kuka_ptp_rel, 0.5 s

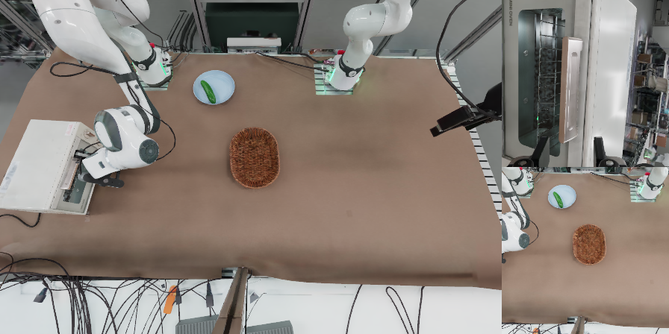R joints 19 28 -3 -101 -56 92 40, 594 -60 240, -7 -90 -44, 3 -44 90, 38. Camera 843 543 923, -32 -1 -95, 0 100 0

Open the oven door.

PTP_REL {A1 2.26, A2 6.96, A3 -1.60, A4 2.82, A5 -3.63, A6 -2.82, A7 4.22}
GRIP(38.3)
